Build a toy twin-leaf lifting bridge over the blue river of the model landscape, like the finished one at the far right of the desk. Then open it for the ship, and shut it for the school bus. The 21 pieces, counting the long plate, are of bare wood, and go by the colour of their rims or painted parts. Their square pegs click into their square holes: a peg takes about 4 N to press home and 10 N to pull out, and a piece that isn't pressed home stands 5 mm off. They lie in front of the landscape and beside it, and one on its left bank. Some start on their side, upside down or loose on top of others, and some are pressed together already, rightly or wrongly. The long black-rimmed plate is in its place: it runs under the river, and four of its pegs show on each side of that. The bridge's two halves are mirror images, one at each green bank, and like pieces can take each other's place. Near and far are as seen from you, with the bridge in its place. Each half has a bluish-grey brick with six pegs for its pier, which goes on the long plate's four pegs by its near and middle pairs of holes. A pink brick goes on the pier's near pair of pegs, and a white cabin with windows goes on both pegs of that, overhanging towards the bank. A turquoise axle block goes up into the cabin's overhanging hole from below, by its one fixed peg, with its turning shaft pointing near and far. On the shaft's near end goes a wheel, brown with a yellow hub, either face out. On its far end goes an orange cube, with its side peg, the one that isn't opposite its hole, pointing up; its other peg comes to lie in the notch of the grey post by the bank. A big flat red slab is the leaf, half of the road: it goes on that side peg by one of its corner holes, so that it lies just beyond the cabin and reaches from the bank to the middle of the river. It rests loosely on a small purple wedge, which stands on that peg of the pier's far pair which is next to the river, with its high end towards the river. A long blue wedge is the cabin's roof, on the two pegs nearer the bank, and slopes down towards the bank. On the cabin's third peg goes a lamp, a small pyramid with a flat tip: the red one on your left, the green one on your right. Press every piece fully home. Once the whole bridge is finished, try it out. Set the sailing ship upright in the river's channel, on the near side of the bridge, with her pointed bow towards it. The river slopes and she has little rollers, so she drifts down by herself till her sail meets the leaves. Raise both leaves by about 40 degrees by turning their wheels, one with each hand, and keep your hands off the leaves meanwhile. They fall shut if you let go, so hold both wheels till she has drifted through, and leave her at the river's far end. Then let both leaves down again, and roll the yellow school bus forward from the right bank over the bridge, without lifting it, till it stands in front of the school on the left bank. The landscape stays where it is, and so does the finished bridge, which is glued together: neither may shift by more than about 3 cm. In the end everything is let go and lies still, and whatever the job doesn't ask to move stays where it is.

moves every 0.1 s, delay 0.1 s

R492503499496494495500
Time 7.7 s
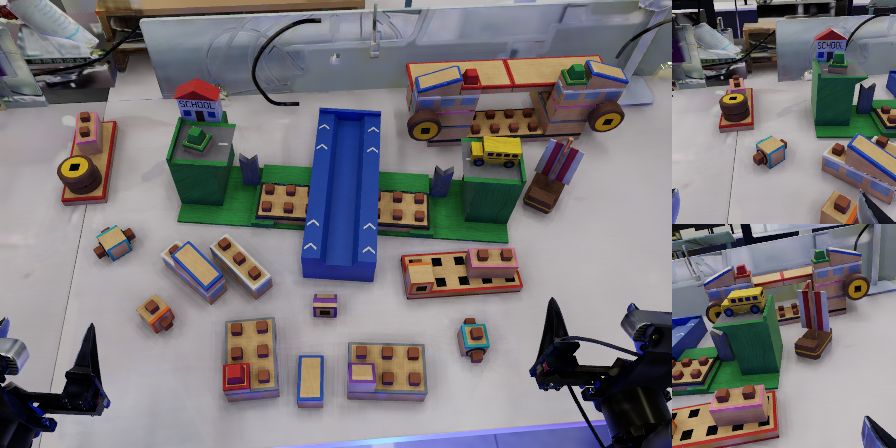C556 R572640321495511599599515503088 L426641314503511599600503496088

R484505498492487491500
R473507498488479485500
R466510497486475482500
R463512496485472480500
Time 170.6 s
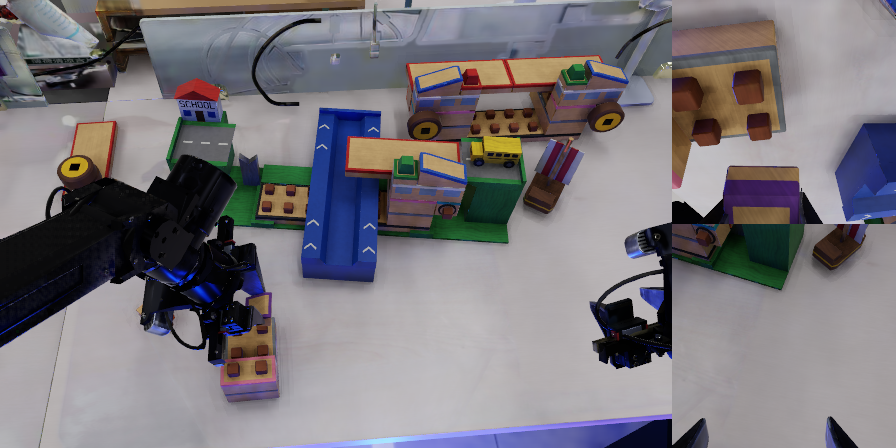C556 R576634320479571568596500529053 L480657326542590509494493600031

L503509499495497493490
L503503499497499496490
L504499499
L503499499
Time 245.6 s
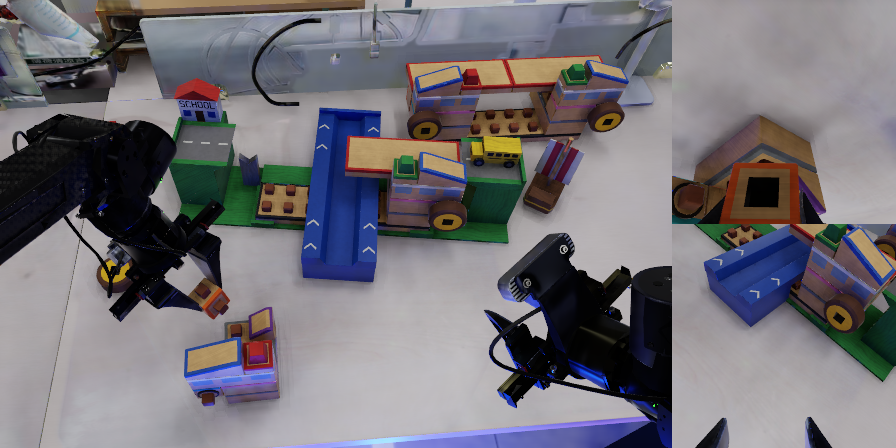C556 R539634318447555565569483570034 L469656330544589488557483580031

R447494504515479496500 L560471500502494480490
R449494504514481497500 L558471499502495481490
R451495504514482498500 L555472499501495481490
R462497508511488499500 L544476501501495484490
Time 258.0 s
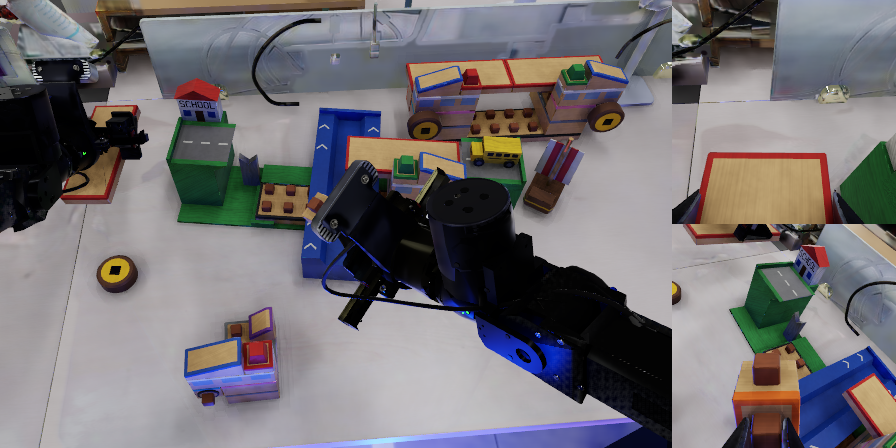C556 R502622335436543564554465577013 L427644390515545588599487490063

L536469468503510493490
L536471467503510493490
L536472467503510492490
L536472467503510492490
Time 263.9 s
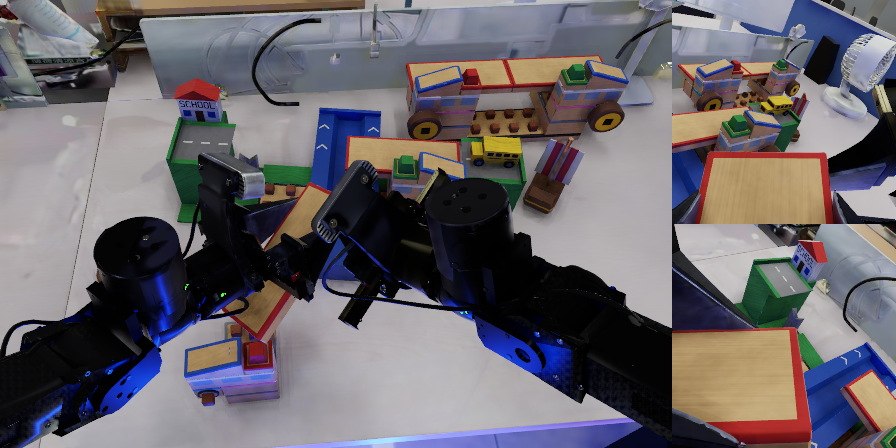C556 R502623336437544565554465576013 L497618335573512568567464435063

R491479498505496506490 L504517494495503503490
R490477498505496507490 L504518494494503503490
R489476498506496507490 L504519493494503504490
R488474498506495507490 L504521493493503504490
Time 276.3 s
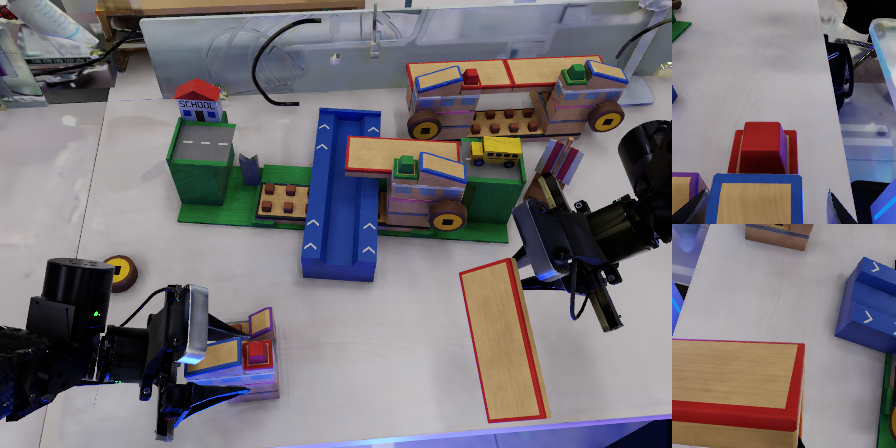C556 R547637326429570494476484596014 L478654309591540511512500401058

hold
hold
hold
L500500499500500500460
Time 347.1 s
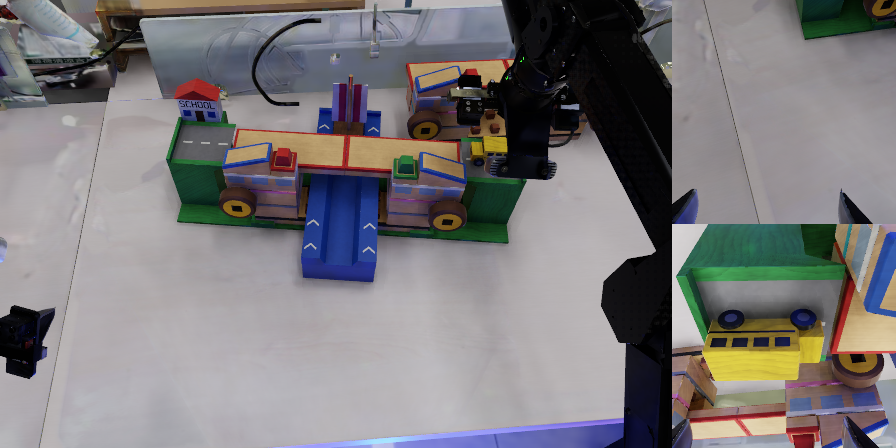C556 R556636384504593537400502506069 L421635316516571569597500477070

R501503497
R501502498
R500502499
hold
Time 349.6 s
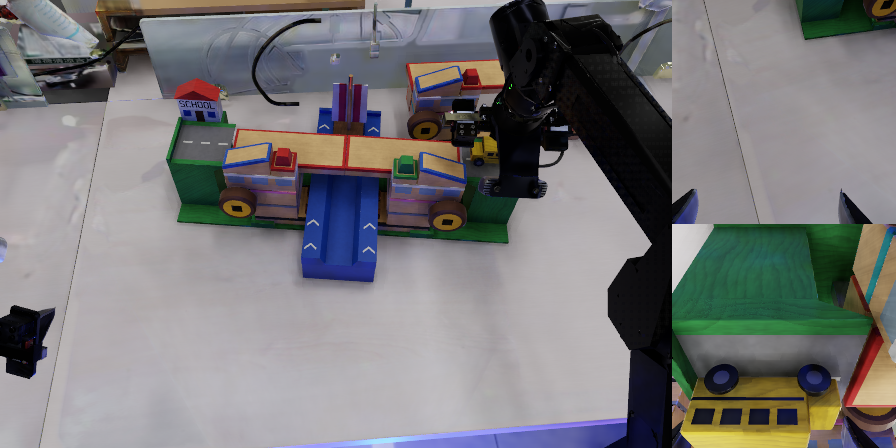C556 R556646384505593536400503506069 L421635316516570569597500477070

R478500502
R474504502
R471505501
R470504500499502501500
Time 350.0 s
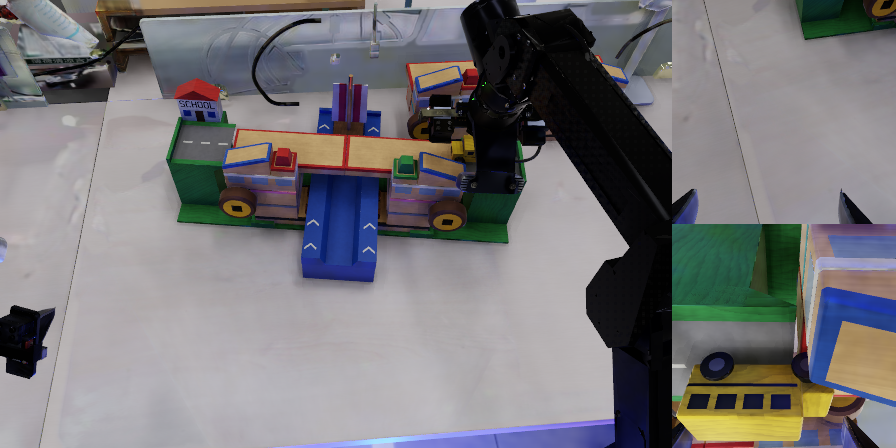C556 R546645385505593537400503504069 L421635316516570569597500477070

R471504500501502501500
R471504501502502500500
R471504503504501500500
R470504503505501500500
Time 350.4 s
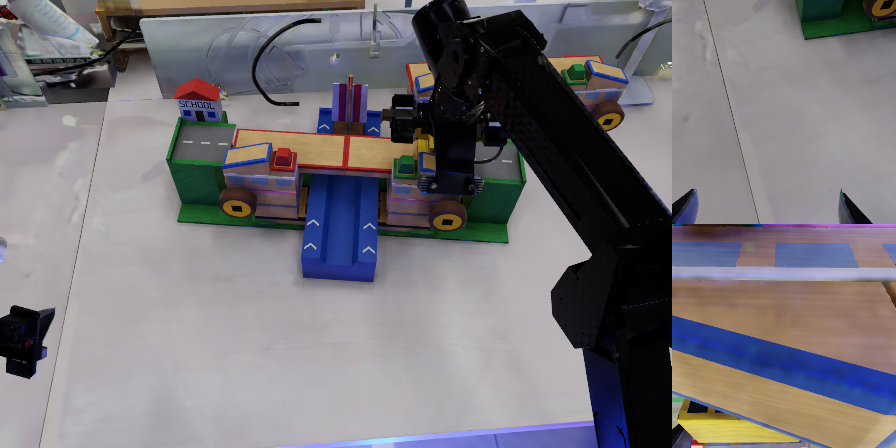C556 R534645385505591540400503504069 L421635316516570569597500477070

R470503504506501500500
R470503504506502500500
R470503505507502500500
R470502505508502500500
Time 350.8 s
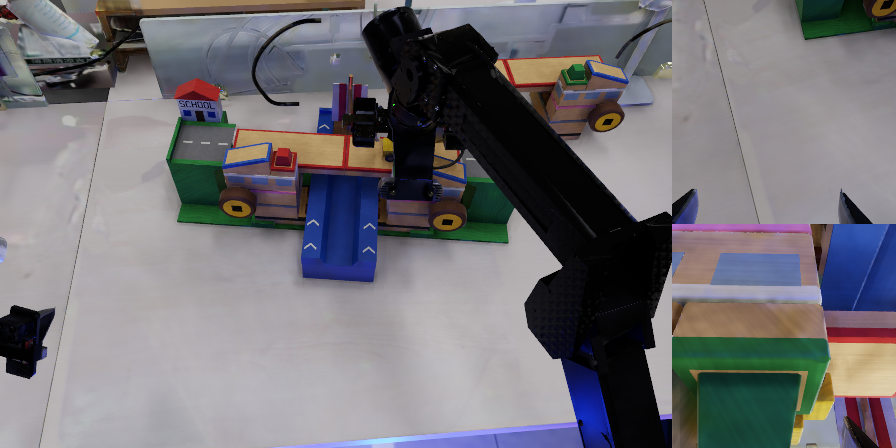C556 R524645385505588547400503504069 L421635316516570569597500477070

R471502505508501500500
R470502505508501500500
R472502505509501500500
R473502504509501500500
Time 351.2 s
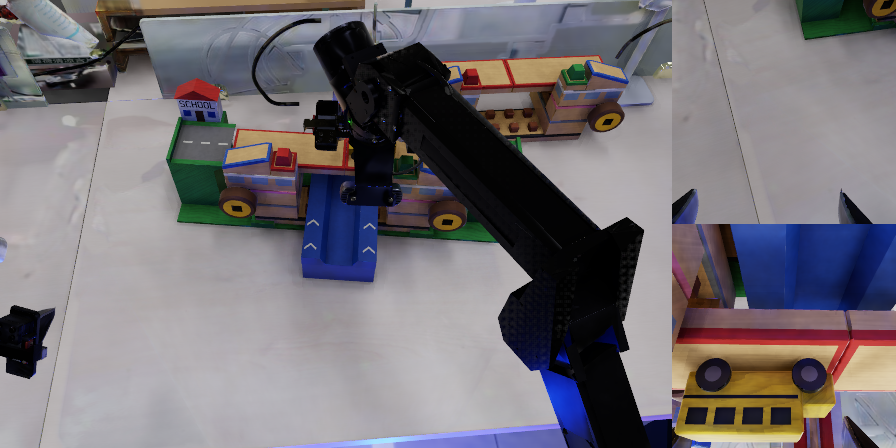C556 R512645386505583556400503504069 L421635316516570569597500477070

R478502504508502500500
R483502504506502500500
R491503503503502500500
R497502503
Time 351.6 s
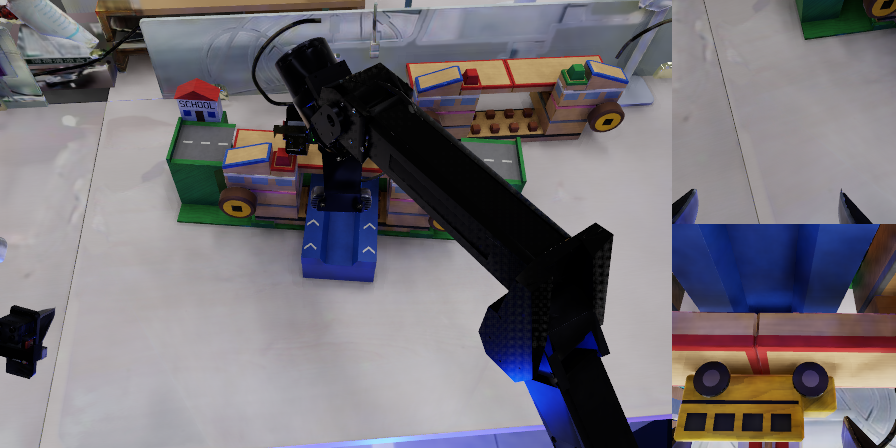C556 R504645386506578563400503505069 L421635316516570569597500477070

R500502502
R501503501
R501503501
R500502501
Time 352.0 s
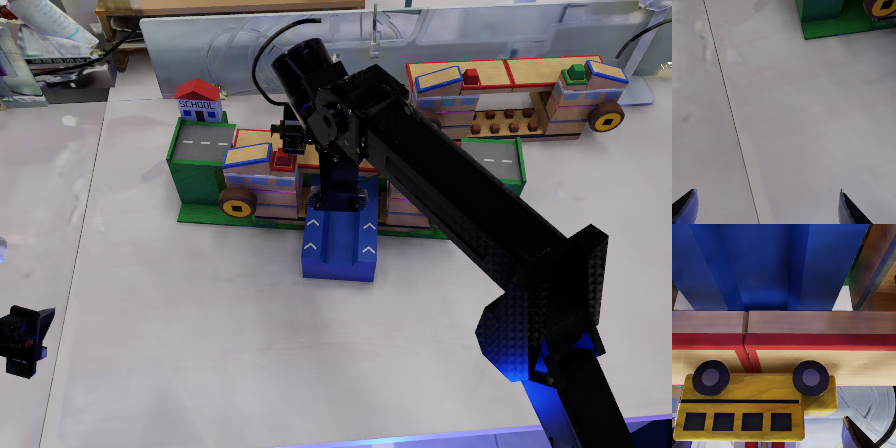C556 R504645387506577563400503506069 L421635316516570569597500477070

R500502501
hold
hold
hold
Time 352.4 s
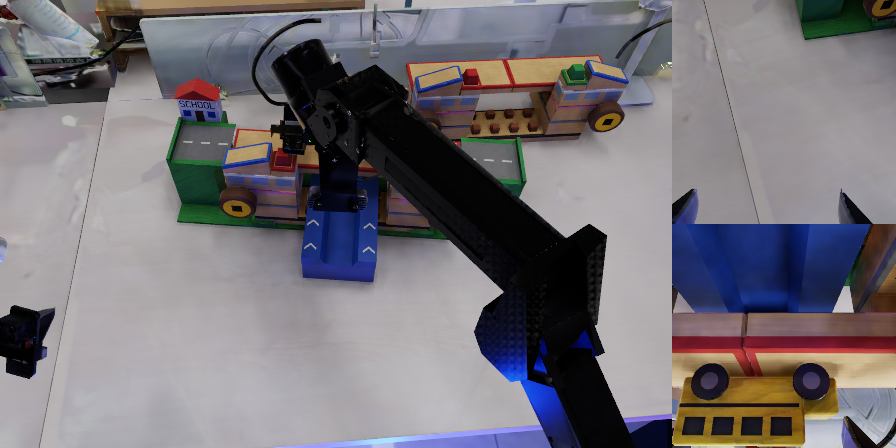C556 R504646387506577563400503506069 L421635316516570569597500477070

R503489496500502502500 L508495506501506505500
R506476491500505505500 L516490512502512511500
R515465483499511511500 L522488518504517518500
R521458478499517517500 L525487522505520522500
R525463474499521522500 L527487525506522524500
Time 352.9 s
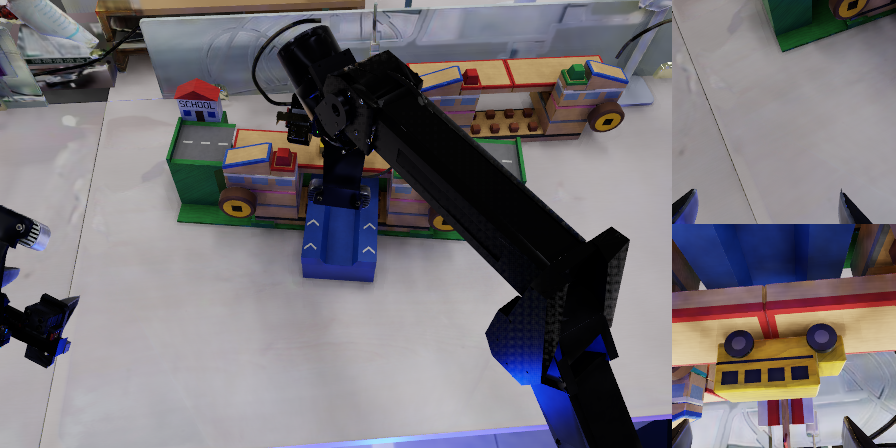C556 R508635382506578562402492519069 L430631322519572567588518456070

R527472471497523523500 L528488526506523525500
R526476471497524525500 L528490526506523526500
R526477471498525526500 L529491526507524526500
R527479470498526526500 L529493526507524526500
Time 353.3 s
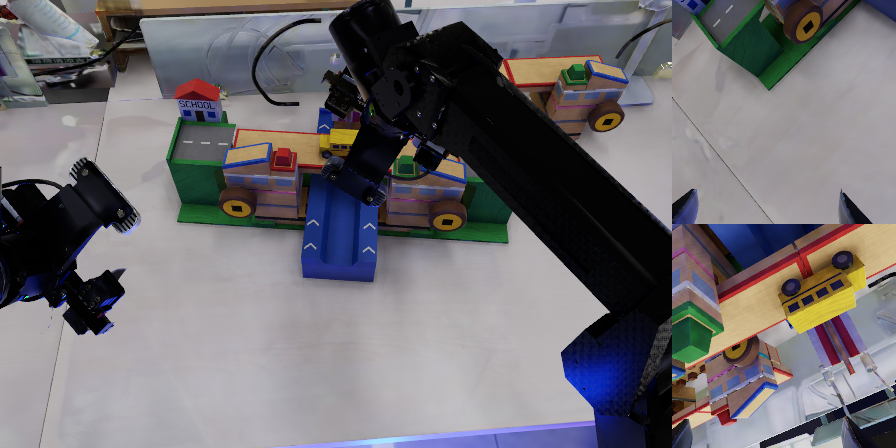C556 R520625372502581558419467549069 L443627332518574565559545432070

R526481471498526527500 L530493527507525527500
R526484471498527527500 L530494527507525527500
R526486471498527527500 L530495526507525527500
R526490471499527528500 L530496526507525526500
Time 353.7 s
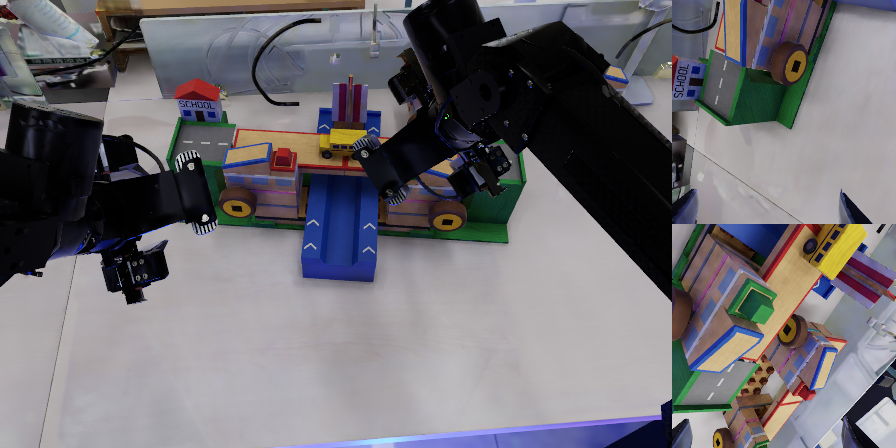C556 R532619361496583556454449573069 L456625343516575564514562423070

R526492471499527528500 L530498526506525526500
R525494472499527528500 L529500525506525527500
R525496471499526528500 L530501524506525527500
R525500471499526529500 L530502524506526527500
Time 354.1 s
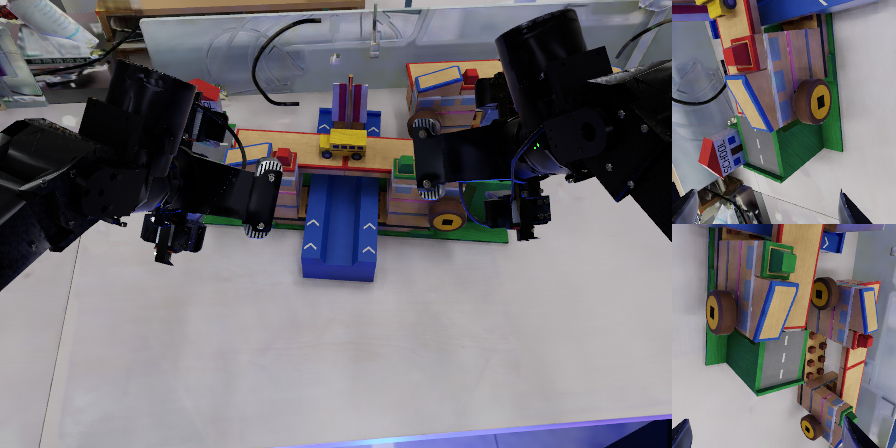C556 R544617351491582557495442582069 L468625352514576563473565428070

R525502472499527529500 L530503525506526527500
R524504473498526528500 L529504525506525528500
R524507473498526528500 L529505524506525528500
R524510473499526528500 L529506524506526527500
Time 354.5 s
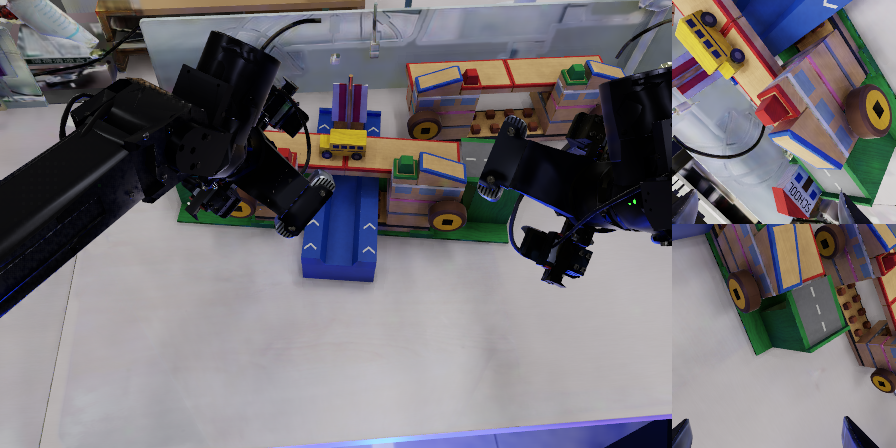C556 R556618340485579559543451576069 L481626363511576564432553449070

R524512474499525527500 L529507524506526527500
R523515475500525527500 L529509524506525527500
R522518475500524527500 L530510523506525528500
R520521477500522525500 L526513523505523526500
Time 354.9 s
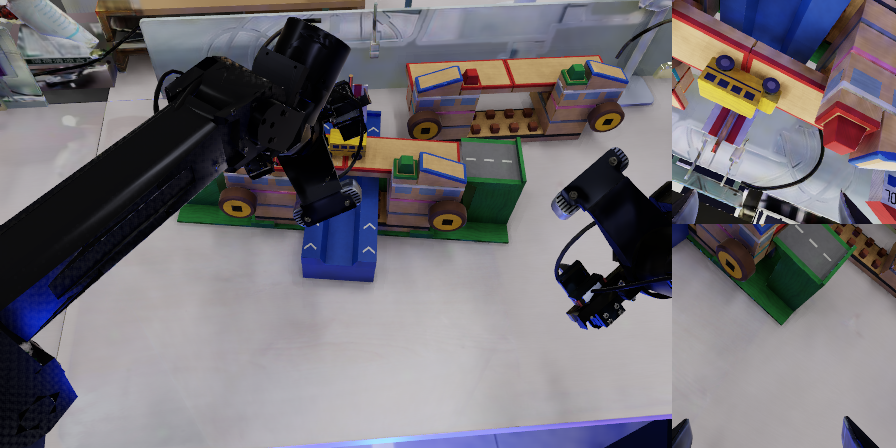C556 R568625329483575564579472555069 L494629373509575565407529480070

R518522480500520523500 L523516522505521524500
R513520485500515518500 L512517520503514517500
R508516489500510515500 L505518517502507510500
R502507495501504509500 L499510510501502505500
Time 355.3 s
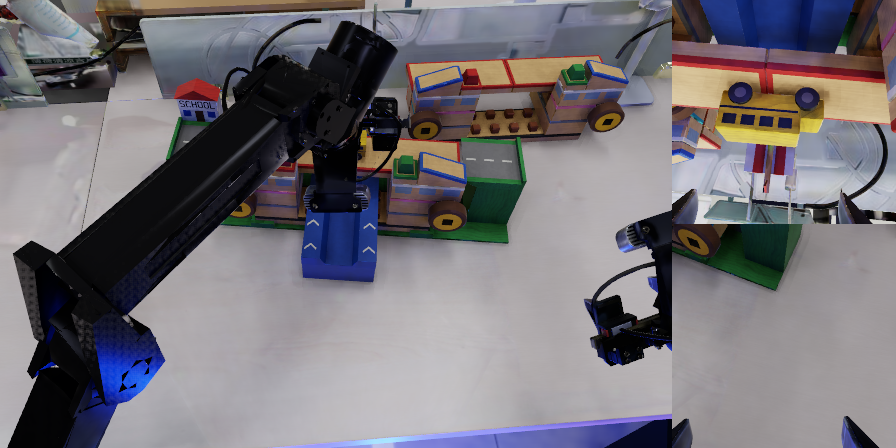C556 R577634321482572567595495531069 L503636382508575566400506504070

R497501500502500505500 L497502505
R495498502502499502500 L497497503
R496498501 L497497501
R497499501 L497500500
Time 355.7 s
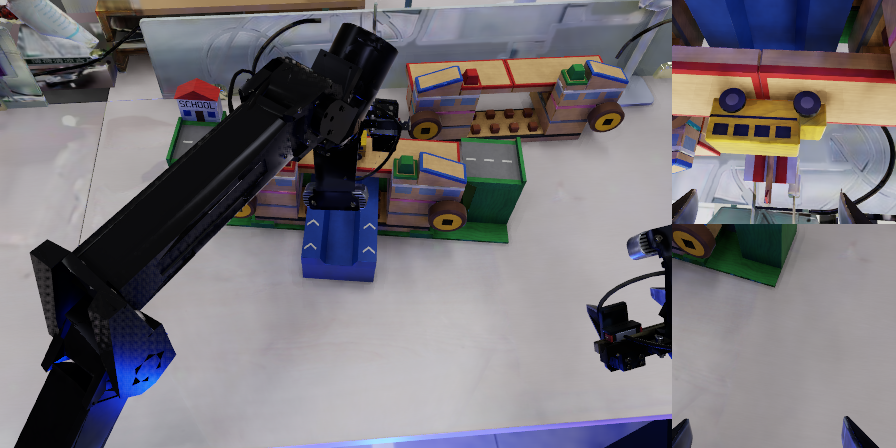C556 R577635320481571568596499528069 L503637384507575566400505506070

R498499501 L497501500
R498499501 L497500500
R498500501 L498499500
hold
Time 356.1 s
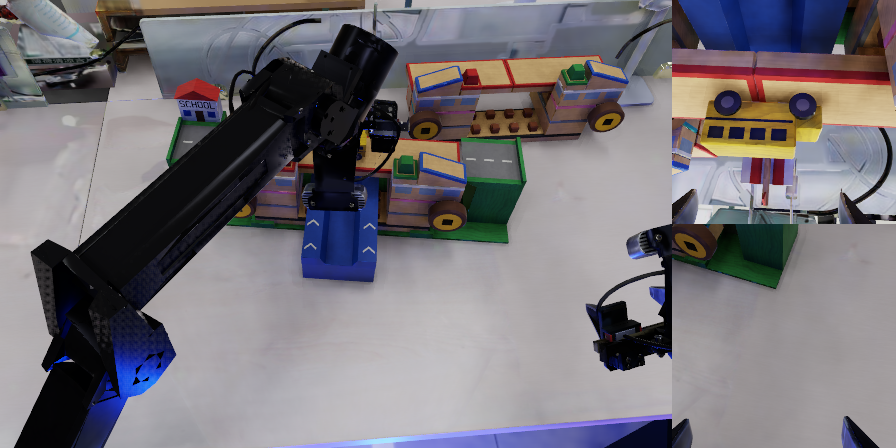C556 R577635320481571568596499528069 L502638384506575566400503505070

hold
hold
hold
L502505505
L505511509
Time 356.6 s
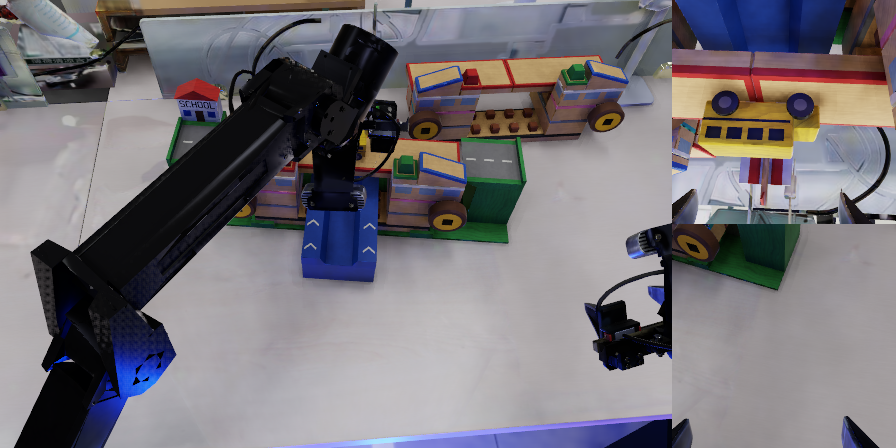C556 R577635320480570568596499528069 L502637384506575566400503505070

L504519509
L502522506
L502517505
L502514504
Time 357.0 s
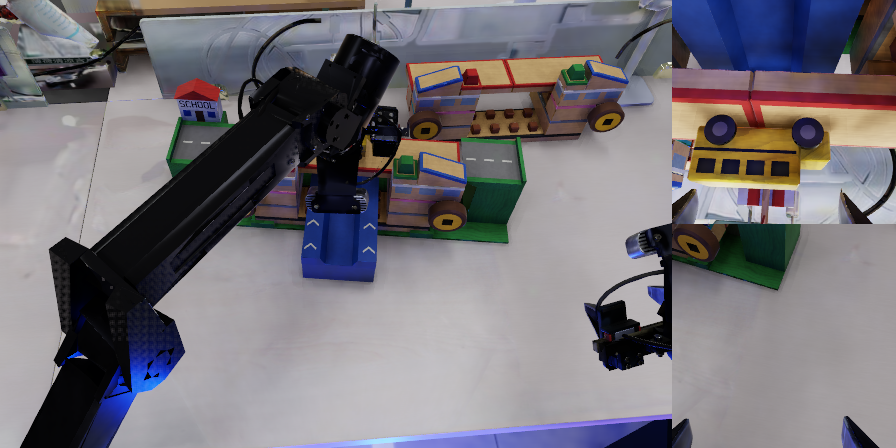C556 R577635320480570568596500528069 L503644387505575566400503505070

L501508502
L501502501
L501498501
L501497501
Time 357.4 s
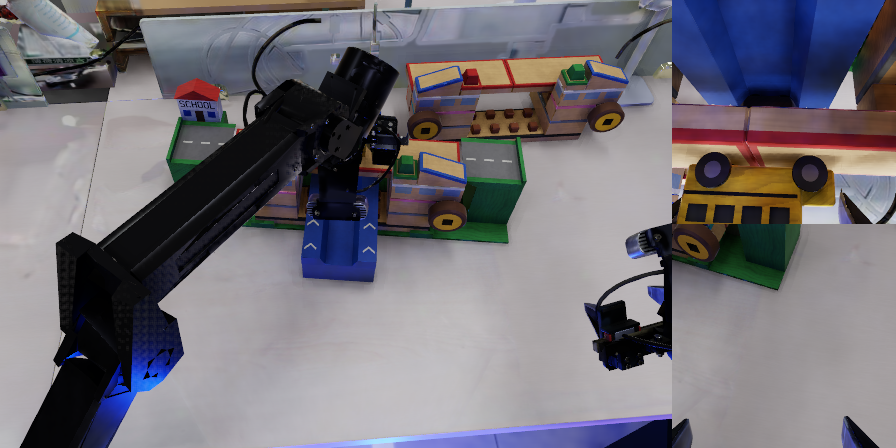C556 R577635320480570568596500528069 L503647387505575566400502505070

L501497501
L501497501
L501497501
L501498500
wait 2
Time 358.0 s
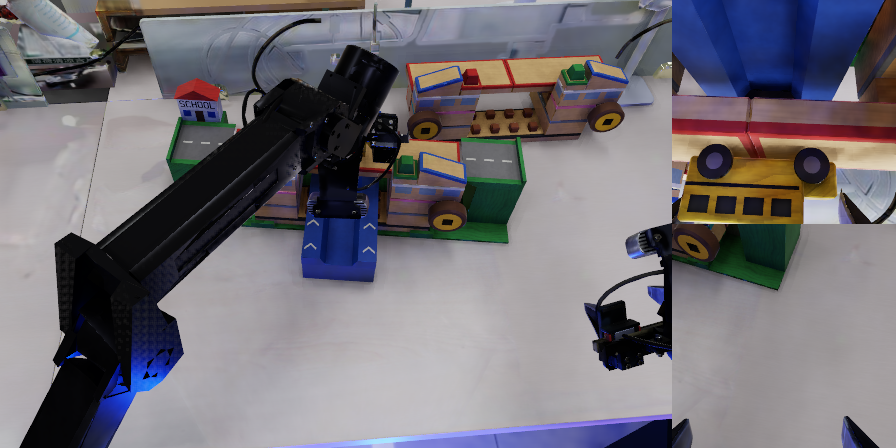C556 R577635320480570568596500528069 L504646387506575566400503505070

hold
hold
L494501500498501500500
L487499501497501501500
L480499501495501501500
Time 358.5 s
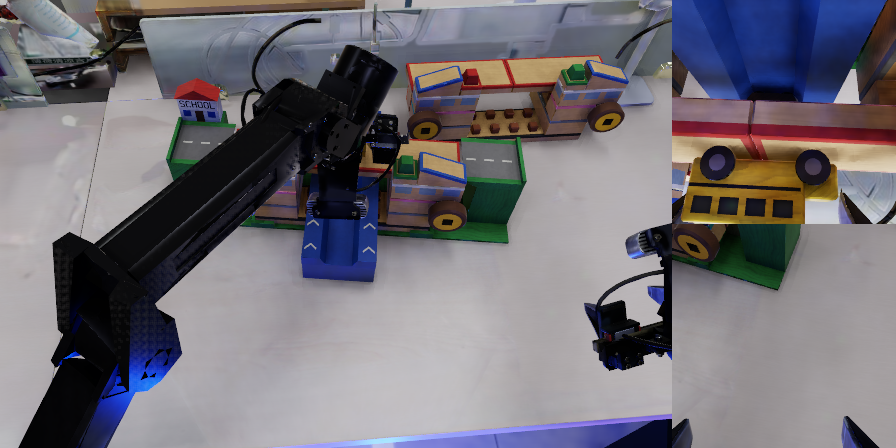C556 R577635320480570568596500528069 L503646387507575565400503506070

L474500502494500501500
L471501502493500501500
L471502501492500502500
L471503500492501502500
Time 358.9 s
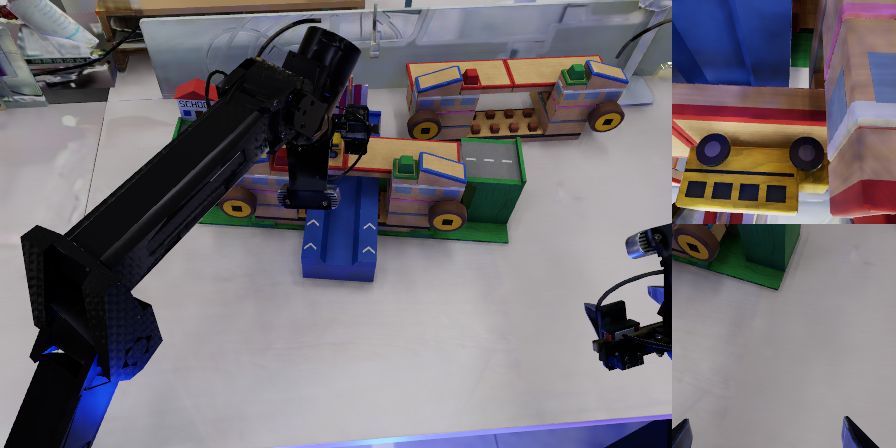C556 R577635320480570568596500528069 L492645388506580559400504505070

L471504500493501502500
L471506499493501501500
L471503500494501501500
L471502500494501501500
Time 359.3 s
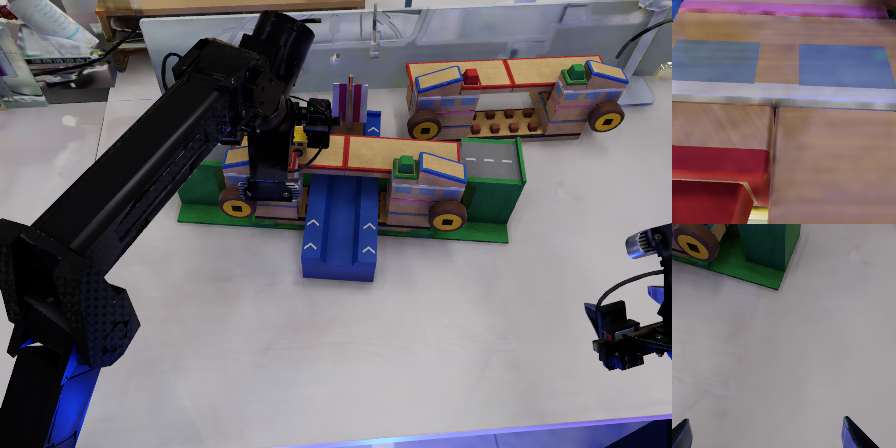C556 R577635320480570568596500528069 L481646389505584554400503505070

L471503500494501501500
L471502500494501501500
L471501500495501501500
L471501499495501501500
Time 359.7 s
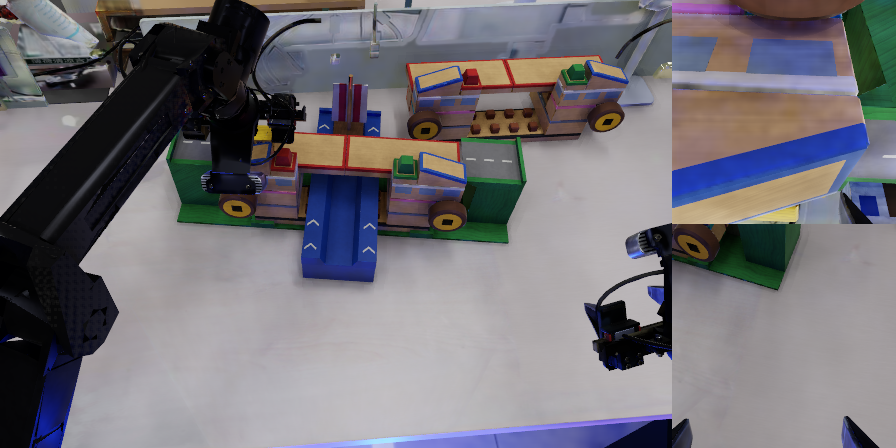C556 R577635320480570568596500528069 L469646389505588548400503505070

L471502499496501501500
L472502499496501501500
L474501500496501501500
L479502499496501501500
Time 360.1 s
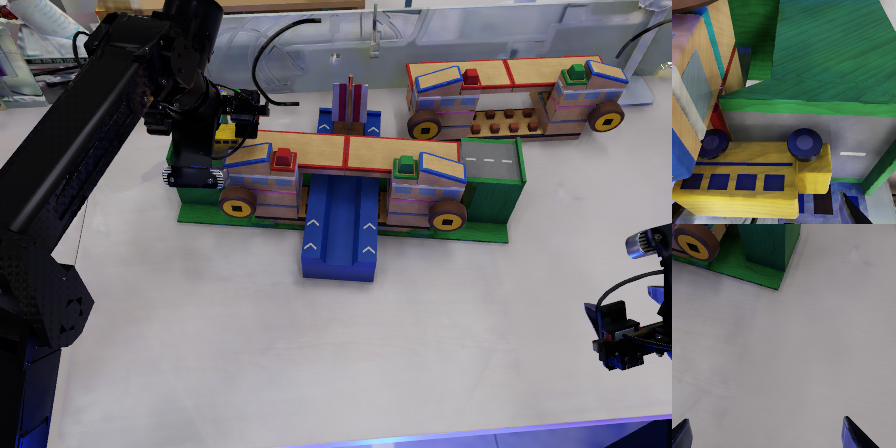C556 R577635320480570568596500528069 L457645390505589544400503505070

L484504499497501501500
L492507498
L498506498
L501504498
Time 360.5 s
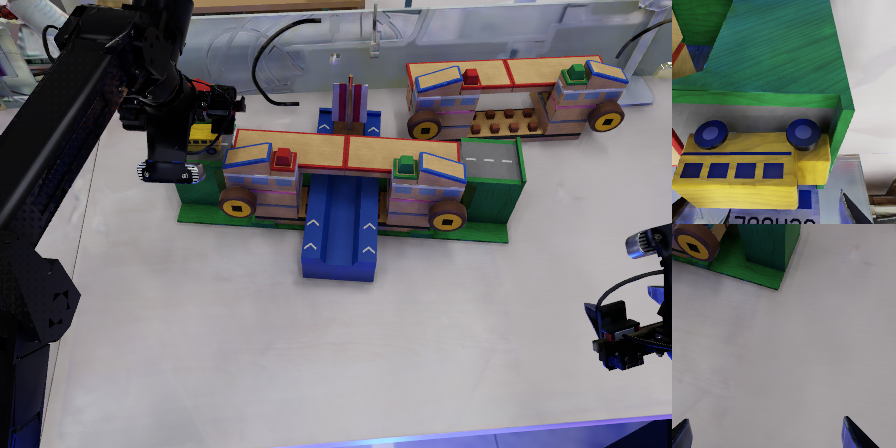C556 R577635320480570568596500528069 L452645390504590543400502505070

L501504498
L501504498
L501504498
L501504498
